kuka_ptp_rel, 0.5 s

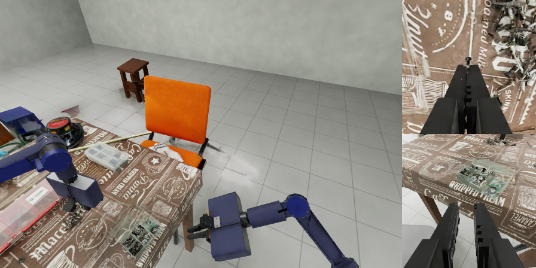R joints -38 80 62 -95 72 74 -62, 515 18 105, -2 89 -46, 100 2 0, 11. L joints -12 59 -15 -81 -72 92 151, 626 377 44, -5 2 -100, 32 95 0, 0. Base. Camera 290 -2 657, 76 -1 -65, 0 -100 1

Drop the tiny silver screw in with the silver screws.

R: PTP_REL {A1 -0.01, A2 7.26, A3 -4.11, A4 5.21, A5 -4.61, A6 -3.33, A7 -1.42}
R: GRIP(9.8)
L: PTP_REL {A1 1.20, A2 1.42, A3 -4.65, A4 -0.42, A5 -6.12, A6 6.98, A7 -32.91}
L: GRIP(0.0)
